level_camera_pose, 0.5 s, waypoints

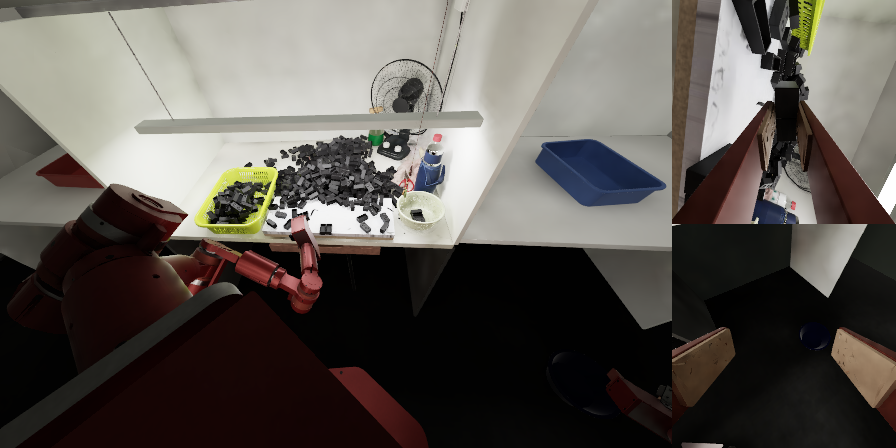R 655 688 62, 49 65 58, 76 0 -65, 74. L -152 603 548, -19 20 96, -23 -96 16, 15. Base. Head 42 50. Camera 663, -5 75 66, 100 6 0
R664672266549565558576500435074 L462651387481520596477404516015 B500500500 E500500

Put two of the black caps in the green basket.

L440637397462565566426436520000 B500500499
